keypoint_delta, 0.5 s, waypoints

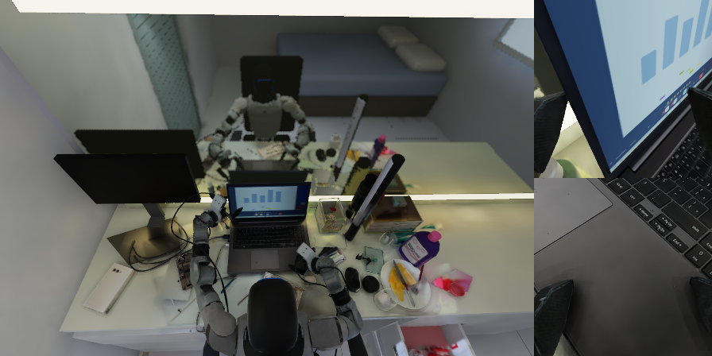R 140 971 388, -60 64 48, 61 -2 79, 82. L -129 835 569, 63 25 73, 76 -1 -65, 82. Camera 995, 1 76 65, 100 -2 0

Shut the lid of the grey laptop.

R501508497503503497505508495 L500481480513514453539515479
